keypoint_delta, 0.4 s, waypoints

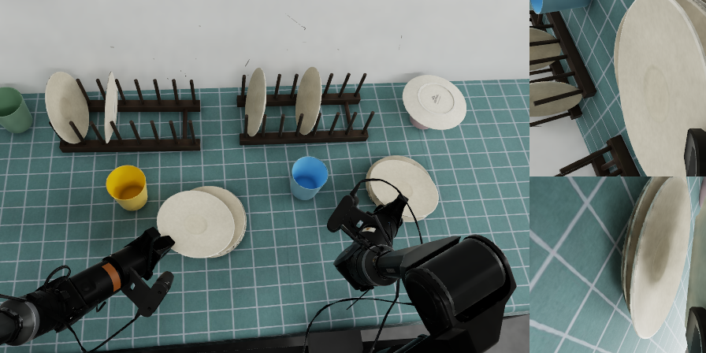R 327 821 320, 51 55 66, 32 -84 45, 3. L -114 810 233, 55 60 58, -42 80 -43, 3. Camera 910, 8 90 42, 100 -9 0

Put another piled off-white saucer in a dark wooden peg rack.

R500497501504493505501500500 L501495502507490506502496501
